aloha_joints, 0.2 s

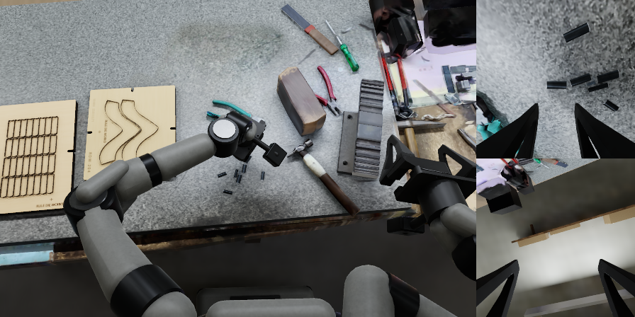R joints 32 73 126 -138 20 -48 -80, 277 -241 428, 93 1 -36, 9 96 28, 89. L joints -62 32 -71 -101 -20 26 -78, 446 32 35, 0 1 -100, -83 56 0, 39. Camera 8 39 1068, 37 1 -93, -2 -100 -2
[-1.081, 0.558, -1.232, -1.765, -0.354, 0.447, -1.358, 0.43, 0.563, 1.269, 2.205, -2.411, 0.352, -0.838, -1.398, 0.99]

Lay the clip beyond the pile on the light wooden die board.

[-1.075, 0.549, -1.233, -1.755, -0.353, 0.437, -1.354, 0.44, 0.563, 1.269, 2.205, -2.411, 0.352, -0.838, -1.398, 0.99]
